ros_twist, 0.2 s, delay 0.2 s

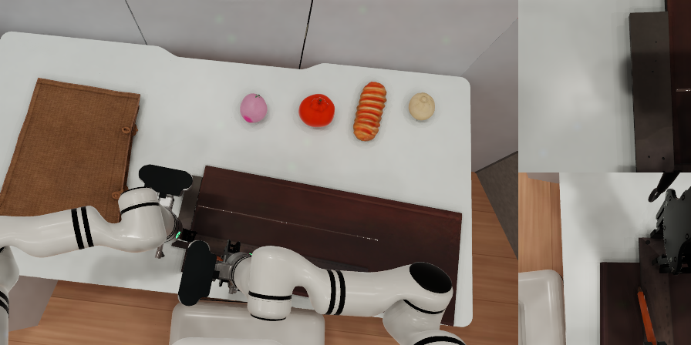R 205 60 82, 12 26 -96, 99 -9 10, 7. L 250 171 22, 0 1 -100, -9 -100 -1, 32. Camera 177 -14 971, 24 3 -97, 11 -99 0

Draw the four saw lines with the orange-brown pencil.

right_twist: {linear: {x: -0.003, y: -0.009, z: -0.005}, angular: {x: 0.00, y: 0.00, z: 0.00}}
right_gripper: {position: 0.000}
left_twist: {linear: {x: 0.000, y: 0.000, z: 0.000}, angular: {x: 0.00, y: 0.00, z: 0.00}}
left_gripper: {position: 0.000}
